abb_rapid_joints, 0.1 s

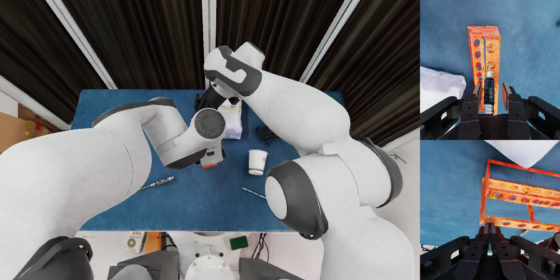R joints 11 46 9 -82 37 110 10, 589 98 110, -38 56 -74, -83 -56 0, 1. L joints 2 9 -23 -140 38 156 61, 491 67 123, 26 11 -96, -34 94 2, 29. Camera 183 15 879, 38 3 -92, 8 -100 0
T_ROB_R: MoveAbsJ [11.4,46.4,9.2,-82.4,36.8,110.5,10.4], vmax, fine, tool0;
T_ROB_R: g_MoveTo 1.3;
T_ROB_L: MoveAbsJ [2.0,9.4,-22.9,-139.9,38.4,155.7,60.7], vmax, fine, tool0;
T_ROB_L: g_MoveTo 29.3;

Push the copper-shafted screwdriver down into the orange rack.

T_ROB_R: MoveAbsJ [11.9,47.1,8.9,-82.7,36.5,111.8,10.1], vmax, fine, tool0;
T_ROB_R: g_MoveTo 0.1;
T_ROB_L: MoveAbsJ [2.9,9.8,-23.6,-139.2,38.0,156.0,61.4], vmax, fine, tool0;
T_ROB_L: g_MoveTo 29.2;
